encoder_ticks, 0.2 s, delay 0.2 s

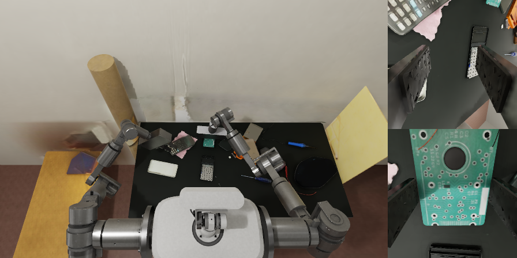R joints 158 -102 -123 -47 22 99 38, 594 -66 50, 21 2 -98, -7 -100 -4, 65. L joints -121 -78 125 -105 -59 91 -51, 496 152 126, -1 -65 -76, -3 -76 65, 41. Camera -118 48 1316, 53 -1 -85, -1 -100 1
3851,885,644,1516,2303,3179,2475,65,669,1160,3474,858,1375,3079,1463,41

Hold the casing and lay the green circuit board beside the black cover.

3848,871,672,1592,2308,3176,2447,62,670,1164,3472,859,1373,3079,1466,40
